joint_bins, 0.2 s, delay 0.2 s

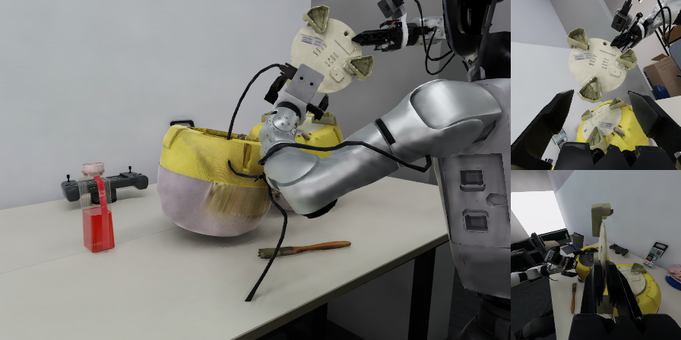R joints -102 -80 43 27 84 50 51, 349 -139 400, 54 84 -10, 83 -54 -11, 4. L joints -55 43 -34 9 -40 -29 -22, 351 14 300, 36 -83 43, -69 -54 -48, 78. Camera -239 652 319, 74 -64 -21, -65 -76 0

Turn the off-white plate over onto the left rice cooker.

124 130 127 136 130 137 129 0 127 125 130 127 132 126 135 244
